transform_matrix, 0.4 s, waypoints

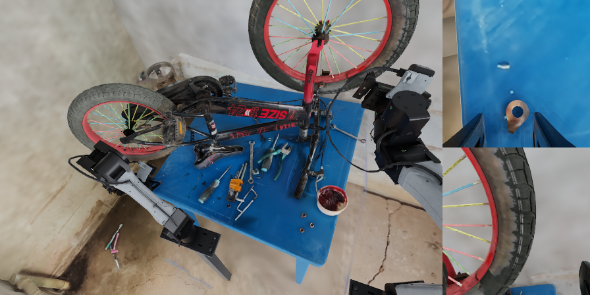R 451 -177 491, 100 2 5, 3 -97 -26, 97. L 182 610 26, 63 -14 -77, -23 -97 -2, 36. Camera -149 -37 960, 50 35 -79, 36 -92 -18
right matrix: -0.045 0.033 0.998 0.451 -0.258 -0.966 0.020 -0.177 0.965 -0.257 0.051 0.491; gripper: 0.097
left matrix: 0.743 -0.233 0.627 0.182 -0.190 -0.972 -0.136 0.610 0.642 -0.018 -0.767 0.026; gripper: 0.036

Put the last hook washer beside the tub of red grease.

right matrix: -0.046 0.033 0.998 0.451 -0.259 -0.966 0.020 -0.177 0.965 -0.258 0.053 0.491; gripper: 0.098
left matrix: 0.747 -0.236 0.622 0.187 -0.185 -0.972 -0.146 0.605 0.639 -0.006 -0.769 0.012; gripper: 0.037
